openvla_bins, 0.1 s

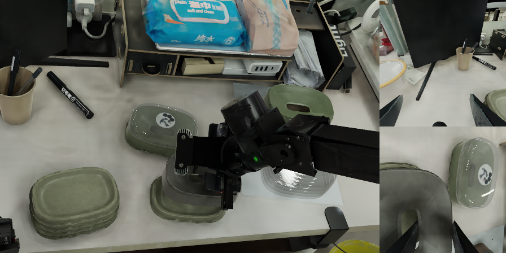R 27 66 874, -49 18 85, 7 -97 24, 41. L -324 109 647, -31 -70 64, 93 -8 37, 88. Camera 772, 21 -61 -76

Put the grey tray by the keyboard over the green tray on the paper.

137 121 129 128 129 128 76 128 128 128 128 128 128 255
